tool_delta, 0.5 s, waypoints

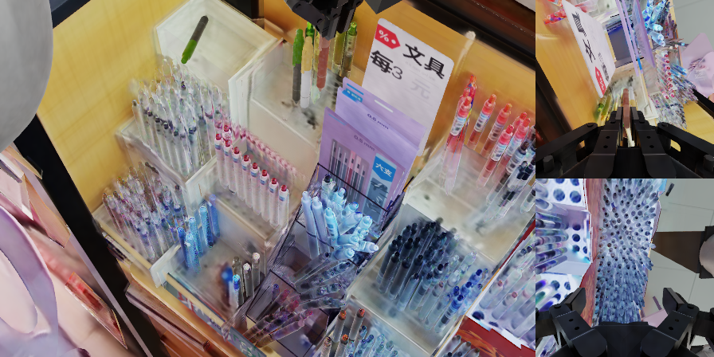R 291 619 72, -3 100 -2, -53 -4 -85, 85. L 55 485 428, -8 99 11, -83 0 -56, 8. Camera 914, -1 88 48, 100 1 0

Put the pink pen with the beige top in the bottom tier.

L501501494500500500492
